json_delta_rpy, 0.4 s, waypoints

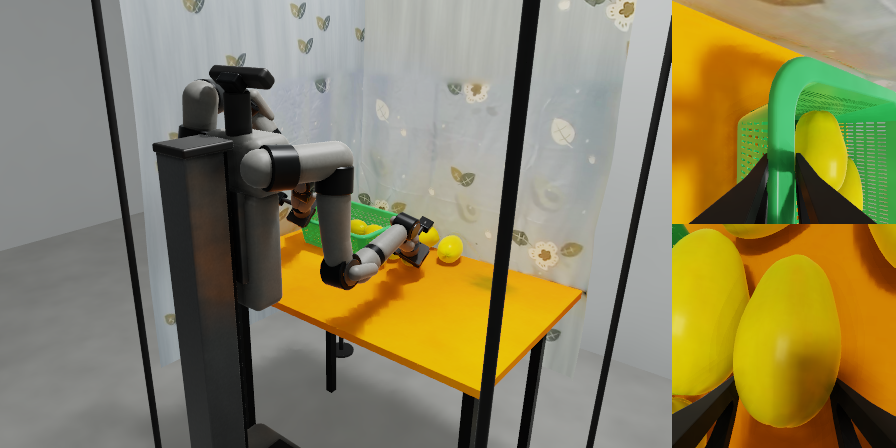R 541 -120 38, 64 38 -66, 18 -92 -35, 57. L 460 250 104, 63 48 -62, 71 -3 70, 16. Camera -812 -937 720, 72 60 -34, 64 -77 0

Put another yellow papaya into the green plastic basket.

{"right": {"position": {"x": -1.3, "y": -1.7, "z": 23.9}, "rotation": {"roll": -0.2, "pitch": -0.2, "yaw": 0.5}, "grip": 0.57}, "left": {"position": {"x": -0.2, "y": 0.1, "z": -0.2}, "grip": 0.10}}
